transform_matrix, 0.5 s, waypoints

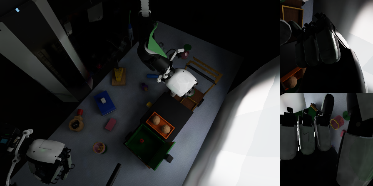R 394 -327 150, 25 -25 -94, -70 -71 0, 35, tips 39 97 68, 40 38 74, 23 74 8, 39 72 -5, 53 72 -17. L 517 232 127, -1 0 -100, 100 -1 -1, 44, tips 29 -107 73, 30 -38 76, 19 -74 9, 32 -73 -5, 47 -73 -20. Camera 578 -108 717, -26 32 -91, 77 63 0
right matrix: 0.665 -0.704 0.247 0.394 -0.660 -0.710 -0.246 -0.327 0.349 0.000 -0.937 0.150; gripper: 0.035; thumb: 0.039 0.097 0.068; index: 0.040 0.038 0.074; middle: 0.023 0.074 0.008; ring: 0.039 0.072 -0.005; little: 0.053 0.072 -0.017
left matrix: 0.013 1.000 -0.008 0.517 1.000 -0.013 0.001 0.232 0.001 -0.008 -1.000 0.127; gripper: 0.044; thumb: 0.029 -0.107 0.073; index: 0.030 -0.038 0.076; middle: 0.019 -0.074 0.009; ring: 0.032 -0.073 -0.005; little: 0.047 -0.073 -0.020

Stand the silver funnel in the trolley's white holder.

right matrix: 0.665 -0.705 0.248 0.394 -0.661 -0.710 -0.245 -0.327 0.348 -0.001 -0.937 0.150; gripper: 0.040; index: 0.040 0.039 0.073
left matrix: 0.016 1.000 -0.008 0.517 1.000 -0.016 0.000 0.231 0.000 -0.008 -1.000 0.114; gripper: 0.000
